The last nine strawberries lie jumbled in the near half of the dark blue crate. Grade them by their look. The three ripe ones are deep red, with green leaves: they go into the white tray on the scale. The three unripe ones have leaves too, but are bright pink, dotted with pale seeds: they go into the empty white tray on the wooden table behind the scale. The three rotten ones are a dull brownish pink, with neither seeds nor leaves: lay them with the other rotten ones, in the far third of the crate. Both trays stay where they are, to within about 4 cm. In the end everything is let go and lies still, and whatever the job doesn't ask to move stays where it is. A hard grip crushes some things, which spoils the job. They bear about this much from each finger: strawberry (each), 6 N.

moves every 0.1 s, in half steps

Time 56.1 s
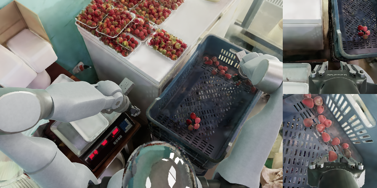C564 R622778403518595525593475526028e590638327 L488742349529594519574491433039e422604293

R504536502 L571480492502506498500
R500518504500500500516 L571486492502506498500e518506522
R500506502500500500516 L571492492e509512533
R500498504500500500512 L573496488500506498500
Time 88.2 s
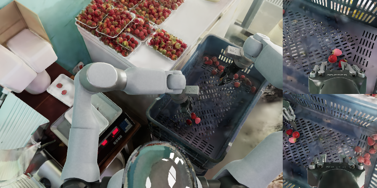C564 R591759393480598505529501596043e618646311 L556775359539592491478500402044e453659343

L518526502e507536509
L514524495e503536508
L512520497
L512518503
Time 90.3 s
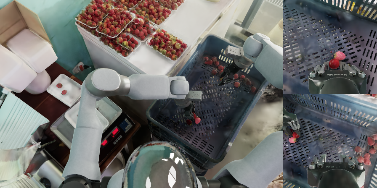C564 R591759393480598505529501596043e618646311 L561785358540591491478500402034e455673345

hold
hold
hold
L500500500500500500505
L500500500500500500505
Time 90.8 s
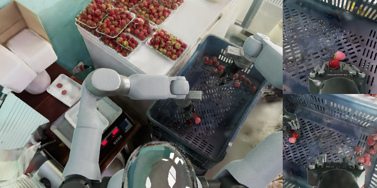C564 R591759393480598505529501596043e618646311 L561785358540591491478500402035e455673345

L500500500500500500496
L500500500500500500494
L500500500500500500495
hold
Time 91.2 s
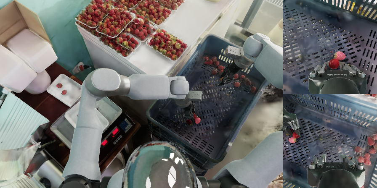C564 R591759393480598505529501596043e618646311 L561785358540591491478500402032e454673345

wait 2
L500482500
L498464500
L494440501
L490430501
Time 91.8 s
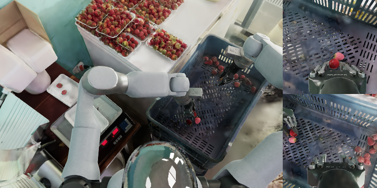C564 R591759393480598505529501596043e618646311 L560777359540591491478500402032e452668345

L488420503
L484416501e483430486
L490448499e493450489
L496484500
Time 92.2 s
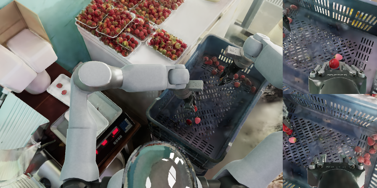C564 R591759393480598505529501596043e618646311 L558764360540591492478501402032e449658343

L496504496
hold
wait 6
L468478499498490496500
L436456500499482492500
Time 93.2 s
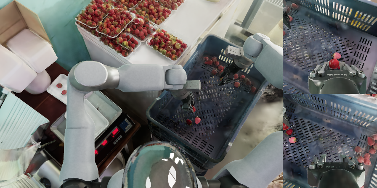C564 R591759393480598505529501596043e618646311 L554762360542590493483500401032e443656342

L411440502501476490500
L409438488499476490500e387440458
L405436485499476490500e390432446
L402436493501476490500
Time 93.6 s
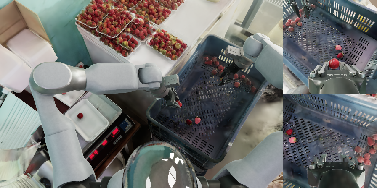C564 R591759393480598505529501596043e618646311 L535748360550587502502501400032e420646334

L410446492501478490500
L421452489501480492500e414462434
L431462490499482492500e436456434
L432468496501484494500
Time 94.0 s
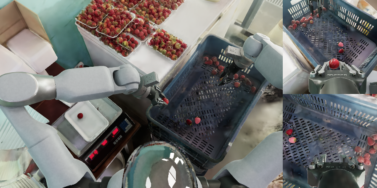C564 R591759393480598505529501596043e618646311 L519738359555583509517500401032e401640321

L430482498501482494500
L434484496501482492500
L432494494500490496500e457478440
L432498494e473466443
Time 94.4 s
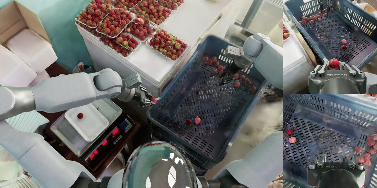C564 R591759393480598505529501596043e618646311 L505736359557581515526500403032e390639309

L428504500501502506500
L428512500501504506500
L432518500503506506500
L434524500503504506500e483490466
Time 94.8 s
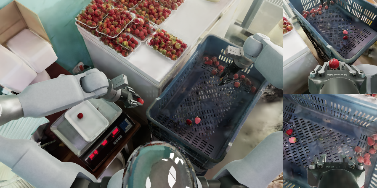C564 R591759393480598505529501596043e618646311 L491738359554583515522503403032e384638301

L438528498502504504500e491486471
L436530498501506506500
L436534500501506506500
L437530504504504504500
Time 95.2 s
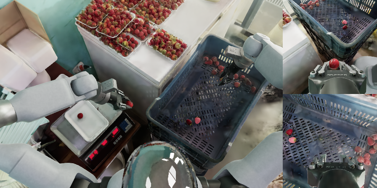C564 R591759393480598505529501596043e618646311 L478745358551585513517505402032e381638296

L435530504504504504500
L436530502503504506500
L435532504501504506500
L438532502502504504500
